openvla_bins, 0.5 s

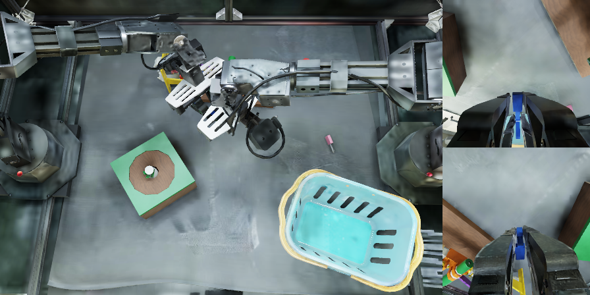R 17 -49 793, 2 32 95, -71 67 -21, 5. L -17 -74 814, 29 57 77, 71 -66 22, 14. Camera 862, -2 -32 -95

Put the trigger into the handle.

128 129 128 128 128 127 109 127 128 129 128 128 128 0
